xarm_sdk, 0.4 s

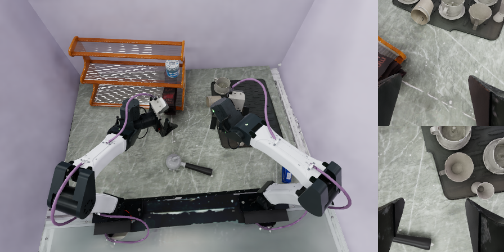R 294 -161 197, 70 -12 -70, -19 -98 -3, 81. L 342 66 175, 43 -86 -30, -90 -44 -1, 87. Camera -100 17 957, 45 -3 -89, -7 -100 0
right.set_servo_cartesian([293.7, -161.2, 196.7, -177.9, -45.2, -12.4])
right.set_gripper_position(782)
left.set_servo_cartesian([342.5, 65.5, 175.4, -177.3, -72.7, -66.3])
left.set_gripper_position(843)

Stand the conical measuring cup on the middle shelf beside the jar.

right.set_servo_cartesian([254.6, -291.5, 178.1, -179.7, -38.2, -9.6])
right.set_gripper_position(776)
left.set_servo_cartesian([322.8, -60.7, 125.8, -180.9, -68.7, -62.5])
left.set_gripper_position(847)
